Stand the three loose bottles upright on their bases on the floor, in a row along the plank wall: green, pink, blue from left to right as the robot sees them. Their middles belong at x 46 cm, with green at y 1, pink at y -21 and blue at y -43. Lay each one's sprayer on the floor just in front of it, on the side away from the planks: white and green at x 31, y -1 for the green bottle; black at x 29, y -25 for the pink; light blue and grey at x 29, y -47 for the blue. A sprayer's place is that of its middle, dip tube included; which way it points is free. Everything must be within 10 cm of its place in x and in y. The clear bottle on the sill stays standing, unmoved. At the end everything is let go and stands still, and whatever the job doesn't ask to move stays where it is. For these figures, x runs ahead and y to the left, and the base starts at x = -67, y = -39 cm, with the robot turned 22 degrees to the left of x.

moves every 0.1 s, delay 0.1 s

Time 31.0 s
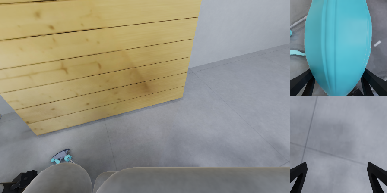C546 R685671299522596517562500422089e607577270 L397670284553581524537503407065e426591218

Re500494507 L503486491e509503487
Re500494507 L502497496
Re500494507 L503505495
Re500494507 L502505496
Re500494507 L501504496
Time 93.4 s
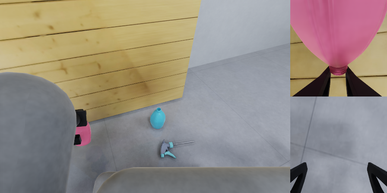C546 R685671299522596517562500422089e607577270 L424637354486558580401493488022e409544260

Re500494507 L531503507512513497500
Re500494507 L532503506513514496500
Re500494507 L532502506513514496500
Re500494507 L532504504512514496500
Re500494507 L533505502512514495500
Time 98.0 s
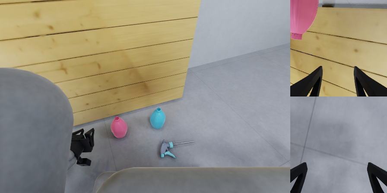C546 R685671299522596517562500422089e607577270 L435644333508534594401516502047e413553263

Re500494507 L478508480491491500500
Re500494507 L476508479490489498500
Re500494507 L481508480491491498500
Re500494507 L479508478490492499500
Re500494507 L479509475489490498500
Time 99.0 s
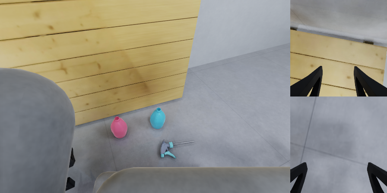C546 R685671299522596517562500422089e607577270 L415651313482563576408517464047e410542255

Re500494507 L482509473490491496500
Re500494507 L484508477491492497500
Re500494507 L484508475491492497500
Re500494507 L484511471489491495500
Re500494507 L486508476491492496500
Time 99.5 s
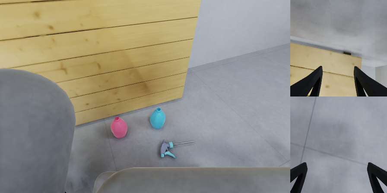C546 R685671299522596517562500422089e607577270 L407655301476575562415515449047e410537252

Re500494507 L485508475491492497500
Re500494507 L486511470489491495500
Re500494507 L488509475491493496500
Re500494507 L488509474490493496500
Re500494507 L487513468488491494500
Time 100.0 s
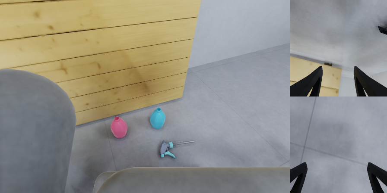C546 R685671299522596517562500422089e607577270 L401658290474585546424512436047e409534250

Re500494507 L488510472491492495500
Re500494507 L489510473491493496500
Re500494507 L492512472490493495500
Re500494507 L491512473490494495500
Re500494507 L494508480494496497500
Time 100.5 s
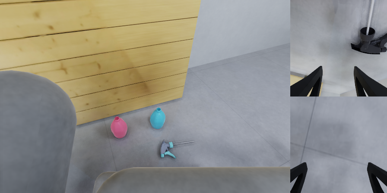C546 R685671299522596517562500422089e607577270 L395663279477593528434507425047e409533250

Re500494507 L497507484495497497500
Re500494507 L498507484495496496500
Re500494507 L497507484495496497500
Re500494507 L498506485495497498500
Re500494507 L499506486495498497500
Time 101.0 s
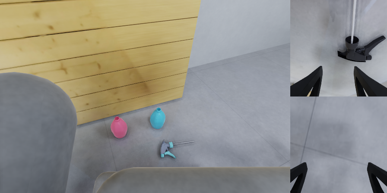C546 R685671299522596517562500422089e607577270 L393665273480596520439504421047e409533250

Re500494507 L498506488496498498500
Re500494507 L497506488496498498500
Re500494507 L500506487496498498500
Re500494507 L500505489497498498500
Re500494507 L501504492
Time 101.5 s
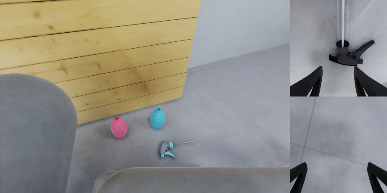C546 R685671299522596517562500422089e607577270 L391666269482597515442501419047e409534250

Re500494507 L501503494
Re500494507 L501503495
Re500494507 L502503495
Re500494507 L502503496
Re500494507 L502503495
Re500494507 L502503495
Re500494507 L501503495
Re500494507 L501503495
Re500494507 L501502495
Re500494507 L502502495
Re500494507 L502503495
Re500494507 L502503495
L501518495
L500533494
Re500494507 L503528493
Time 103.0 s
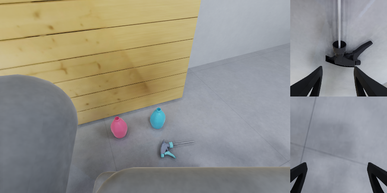C546 R685671299522596517562500422089e607577270 L389669269481597514442501418047e409536251

Re500494507 L505526494
Re500494507 L500528499
Re500494507 L496525497
Re500494507 L506520496
Re500494507 L504515495
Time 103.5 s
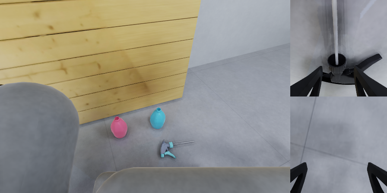C546 R685671299522596517562500422089e607577270 L388680269482597514442501419047e409548254

Re500494507 L500512496
Re500494507 L502509495498499499494
Re500494507 L504506494498500499494
Re500494507 L504504495499500499488
Re500494507 L502503495499500499488
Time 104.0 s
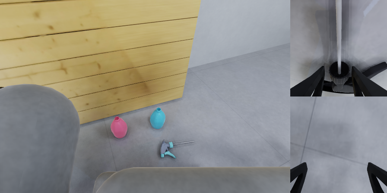C546 R685671299522596517562500422089e607577270 L389683270482597514442501418038e410551255

Re500494507 L502503494499500499488
Re500494507 L502503494499500499488
Re500494507 L502503494499500499488
Re500494507 L502503494498500499494
Re500494507 L502503494498500499494
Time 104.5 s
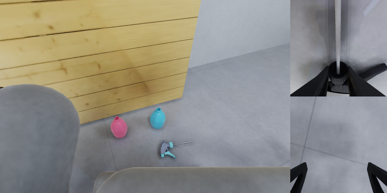C546 R685671299522596517562500422089e607577270 L389683270482597514442501418027e410551255

Re500494507 L502490494499500500494
Re500494507 L502476495499500500504
Re500494507 L500467495
Re500494507 L491462502
Re500494507 L492476503
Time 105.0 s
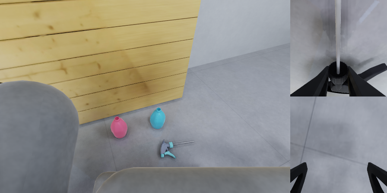C546 R685671299522596517562500422089e607577270 L391675268484598513443501418027e409544253

Re500494507 L497492499
Re500494507 L501501497
Re500494507 L502501497
Re500494507 L502501497
Re500494507 L501501498
Re500494507 L501501498
Re500494507 L501501498
Re500494507
Re500494507 L501501498
Re500494507 L501501499
Re500494507
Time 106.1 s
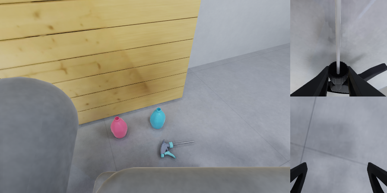C546 R685671299522596517562500422089e607577270 L389670268482598513443501418027e409538252

Re500494507
Re500494507
Re500494507
L497494513503496502500
L494488526506491505500
Re500494507 L493486531507490506500
Re500494507 L488484531507490507500
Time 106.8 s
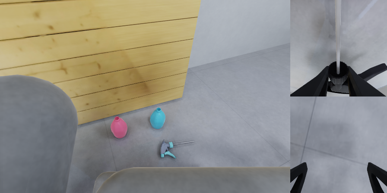C546 R685671299522596517562500422089e607577270 L390668273479597515448502415027e409537252

Re500494507 L488482533508489507500
Re500494507 L491484532507490506500
Re500494507 L492484532507489506500
Re500494507 L492484533507487506500
Re500494507 L495487529506489504500
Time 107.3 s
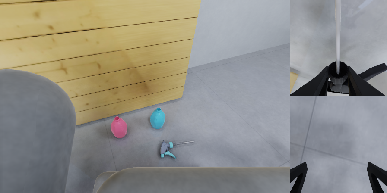C546 R685671299522596517562500422089e607577270 L386661287466592519464506407027e409533252

Re500494507 L497487531505488503500
Re500494507 L501487532505485503500
Re500494507 L503489529505489502500
Re500494507 L509491529504488500500
Re500494507 L511491528502484499500
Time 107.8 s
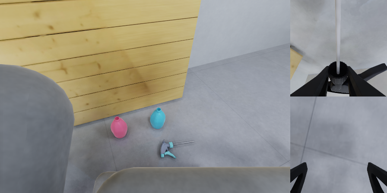C546 R685671298522596517562500422089e607577270 L385654301458589518483512402027e409533254

Re500494507 L511494524503488499500
Re500494507 L519496524502491497500
Re500494507 L525501516499490495500
Re500494507 L529501519499490495500
Re500494507 L533501522500493495500
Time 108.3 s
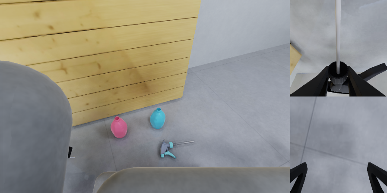C546 R685671299522596517562500422089e607577270 L393652310459591509504512401027e410535258

Re500494507 L535503515498495495500
Re500494507 L537504512498496494500
Re500494507 L524502510499497496500
Re500494507 L523502509499499497500
Re500494507 L529504508498500496500
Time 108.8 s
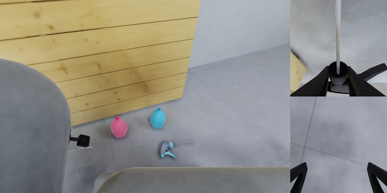C546 R685671299522596517562500422089e607577270 L409653316467594505510509401027e411539263

Re500494507 L536506509498500495500
Re500494507 L528505508499500496500
Re500494507 L525505507499501498500
Re500494507 L529506506499502498500
Re500494507 L535507507498503497500
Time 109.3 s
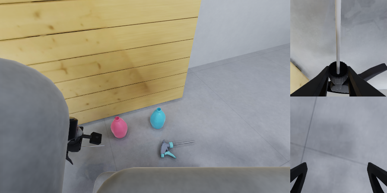C546 R685671299522596517562500422089e607577270 L422655319472596502510505401027e413543267

Re500494507 L528505506499503497500
Re500494507 L525506504499503498500
Re500494507 L528507505499504499500
Re500494507 L536509505498505498500
Re500494507 L527507504499503498500
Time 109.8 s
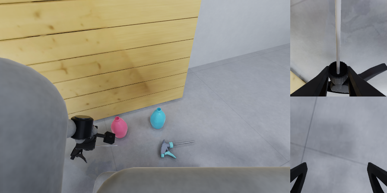C546 R685671299522596517562500422089e607577270 L437658322477597501503502400027e415548271

Re500494507 L524507504500504499500
Re500494507 L526509503500505500500
Re500494507 L534512502499506499500
Re500494507 L527508502499504499500
Re500494507 L525510500499505499500
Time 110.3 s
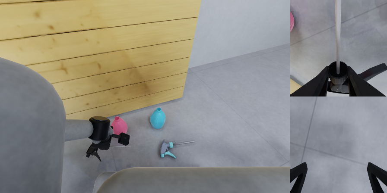C546 R685671298522596517562500422089e607577270 L453661324480598502493501400027e420554277

Re500494507 L526514499499506500500
Re500494507 L532516500499508500500
Re500494507 L527511500499505499500
Re500494507 L526512498500506500500
Re500494507 L526517497500507501500
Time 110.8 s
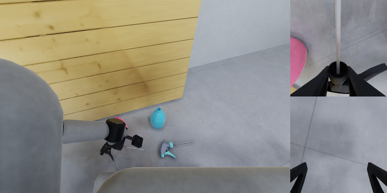C546 R685671298522596517562500422089e607577270 L466665326481598505481501402027e426560282

Re500494507 L531522494499508501500
Re500494507 L527515495499506499500
Re500494507 L525517495499506499500
Re500494507 L526521495499507500500
Re500494507 L526524492499507501500
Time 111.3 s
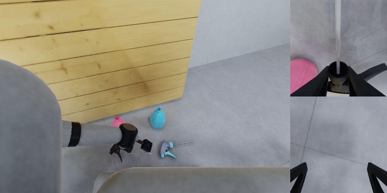C546 R685671298522596517562500422089e607577270 L476671327479598509470502405027e433566286

Re500494507 L524524491498505499500
Re500494507 L513525494499503499500
Re500494507 L503522495
Re500494507 L501517495
Re500494507 L502510497499499499520
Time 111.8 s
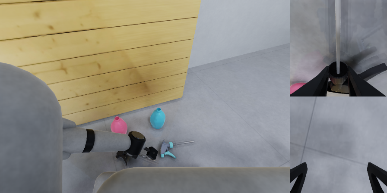C546 R685671298522596517562500422089e607577270 L482681325479597508463500407027e439573287

Re500494507 L504505498500499499520
Re500494507 L503504497500499499514
Re500494507 L502504496
Re500494507 L502505496
Re500494507 L502505496
Re500494507 L502504496
Re500494507 L502489497
Re500494507 L502474497
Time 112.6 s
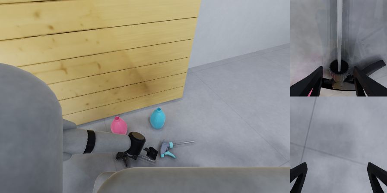C546 R685671298522596517562500422089e607577270 L483681325480598508463500407046e439573287

Re500494507 L500465499
Re500494507 L493462504
Re500494507 L492478502
Re500494507 L496494500
Re500494507 L496503498
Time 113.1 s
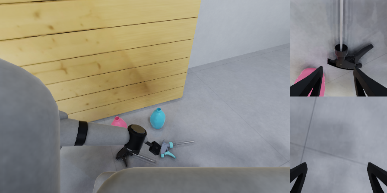C546 R685671298522596517562500422089e607577270 L485667325482598509462502408046e435566288

Re500494507 L496503498
Re500494507 L497503497
Re500494507 L497503497
Re500494507 L497503497
Re500494507 L497503498
Re500494507 L497503498
Re500494507 L497503498
Re500494507 L497503498
Re500494507 L498503498
Re500494507 L498503498
Re500494507 L498503498
Re500494507 L498503498
Re500494507 L498503498
Re500494507 L498502498
Re500494507
Re500494507
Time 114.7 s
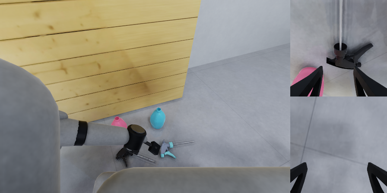C546 R685671298522596517562500422089e607577270 L484667325481598509463501407046e435565288

Re500494507
Re500494507
Re500494507
Re500494507
Re500494507
L489496509505494500500
L477491517510488501500
Re500494507 L481493515509491501500
Re500494507 L482495511508491500500
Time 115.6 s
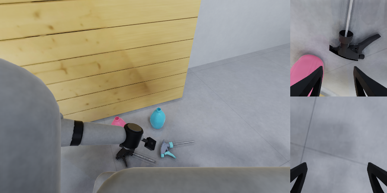C546 R685671298522596517562500422089e607577270 L477665329478596514472508404046e432565286

Re500494507 L479493513510489500500
Re500494507 L483494512508491500500
Re500494507 L479495510507492501500
Re500494507 L475494511509491502500
Re500494507 L475493511509491502500
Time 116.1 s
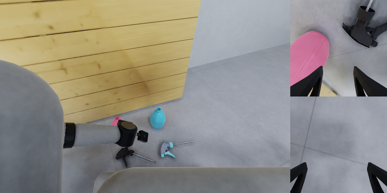C546 R685671298522596517562500422089e607577270 L468661335474593524487522403046e428565283

Re500494507 L473493508509493503500
Re500494507 L472492507509494503500
Re500494507 L465491508509493504500
Re500494507 L477495506506495502500
Re500494507 L478496503505497503500
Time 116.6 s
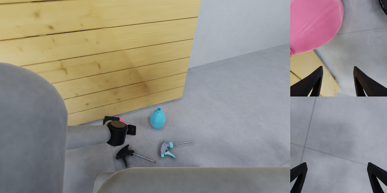C546 R685671298522596517562500422089e607577270 L453656339465587534498535406046e424564278

Re500494507 L473495501506498504500
Re500494507 L465492503507498505500
Re500494507 L472495502505498505500
Re500494507 L475497497503500505500
Re500494507 L472497495503502505500
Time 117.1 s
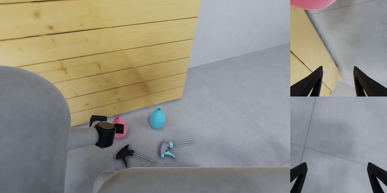C546 R685671299522596517562500422089e607577270 L439652340457582539499543409046e419561273

Re500494507 L464496494503502506500
Re500494507 L472499495502501504500
Re500494507 L476500494501503504500
Re500494507 L473501490500506504500
Re500494507 L468501487499507505500
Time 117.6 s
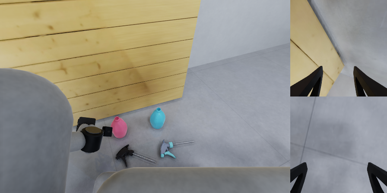C546 R685671298522596517562500422089e607577270 L425650337452576543493545411046e415557268

Re500494507 L474502487498504504500
Re500494507 L479504485497506503500
Re500494507 L477505483496508503500
Re500494507 L471507477495509504500
Re500494507 L477505483497506503500
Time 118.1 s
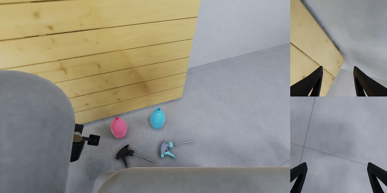C546 R685671299522596517562500422089e607577270 L413650330451575544481541411046e411550263

Re500494507 L482506481496507501500
Re500494507 L482509476494509500500
Re500494507 L478512470492510500500
Re500494507 L480508477495506501500
Re500494507 L487508478495507500500
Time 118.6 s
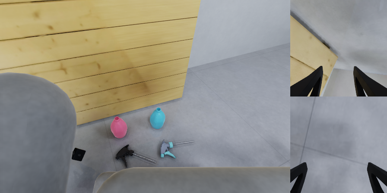C546 R685671299522596517562500422089e607577270 L401653319454578543470532410046e409543257

Re500494507 L490511473493509498500
Re500494507 L488515465491510497500
Re500494507 L485509474494507499500
Re500494507 L490509475494506499500
Re500494507 L496512471493508497500
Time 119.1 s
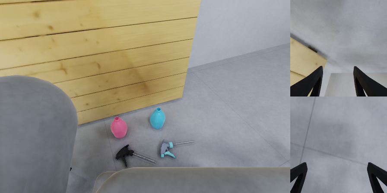C546 R685671299522596517562500422089e607577270 L394656307461583540460523411046e409538254

Re500494507 L496516462491508495500
Re500494507 L494511471493505497500
Re500494507 L495508473494505497500
Re500494507 L500510469494507495500
Re500494507 L501513459492507495500
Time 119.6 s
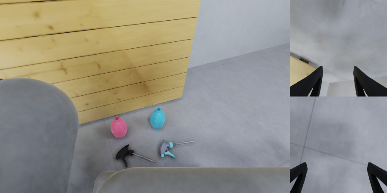C546 R685671298522596517562500422089e607577270 L393661294470589534452517414046e408535252

Re500494507 L497510468493504497500
Re500494507 L501507472494504496500
Re500494507 L504507469494505495500
Re500494507 L502507460493505495500
Re500494507 L502506468494504496500
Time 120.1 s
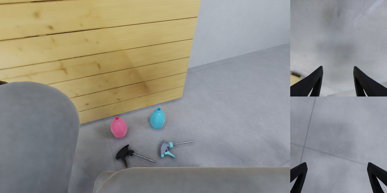C546 R685671299522596517562500422089e607577270 L392664278478594527447511416046e408534250

Re500494507 L504505471495504496500
Re500494507 L506505468494504496500
Re500494507 L506506459493504495500
Re500494507 L505505467494503496500
Re500494507 L505503470495503496500
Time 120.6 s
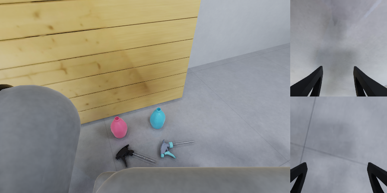C546 R685671299522596517562500422089e607577270 L394666262485597519443507418046e408534249

Re500494507 L507503467495503495500
Re500494507 L508504458494503495500
Re500494507 L506503467495502497500
Re500494507 L508503471495502496500
Re500494507 L508502468496502496500
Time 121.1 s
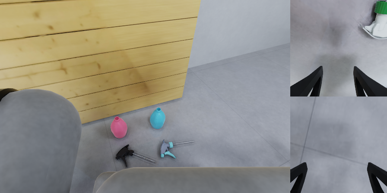C546 R685671299522596517562500422089e607577270 L396666248491599512440504420046e409534248

Re500494507 L509502462495503495500
Re500494507 L507502466495502496500
Re500494507 L505501476496502497500
Re500494507 L506501479497501497500
Re500494507 L507502479497501497500
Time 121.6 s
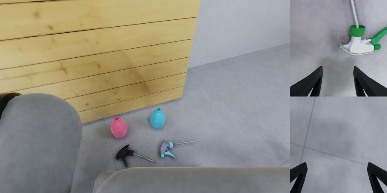C546 R685671299522596517562500422089e607577270 L398666235495600506439502421046e408535247

Re500494507 L506502479497501497500
Re500494507 L506502485498502498500
Re500494507 L505502488498502498500
Re500494507 L505502489498501498500
Re500494507 L504502490
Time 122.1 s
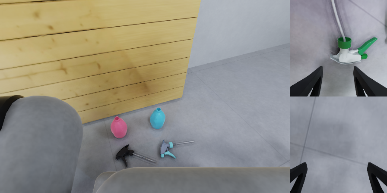C546 R685671299522596517562500422089e607577270 L399666228498600503438501422046e408536247

Re500494507 L505502489
Re500494507 L504502489498501498500
Re500494507 L503502493
Re500494507 L503502497
Re500494507 L505503498
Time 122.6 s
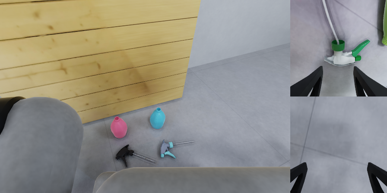C546 R685671299522596517562500422089e607577270 L399666225497600501438499422046e408537246

Re500494507 L505503498
Re500494507 L505503498
Re500494507 L505503498
Re500494507 L505503498
Re500494507 L503502499
Re500494507
Re500494507
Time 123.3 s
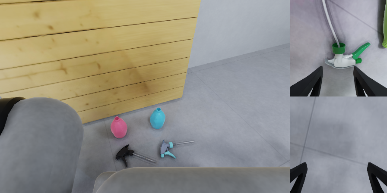C546 R685671299522596517562500422089e607577270 L400666224499600501437500422046e408538246

Re500494507
L502516497
L503530495
Re500494507 L506525497
Re500494507 L506524500
Re500494507 L500527501
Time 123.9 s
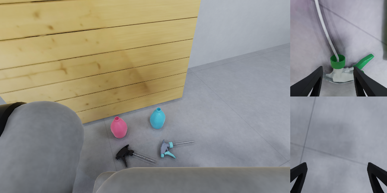C546 R685671299522596517562500422089e607577270 L402674222501600499436500423046e408546247

Re500494507 L497524501
Re500494507 L504517502
Re500494507 L501512501
Re500494507 L497510501
Re500494507 L499507502501499500494
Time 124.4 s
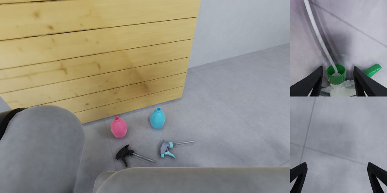C546 R685671299522596517562500422089e607577270 L401682222500600500436500423046e409554247

Re500494507 L501504501501499500494
Re500494507 L499502501501500501488
Re500494507 L499501501500500501488
Re500494507 L499501501500500500488
Re500494507 L499501502501499501488
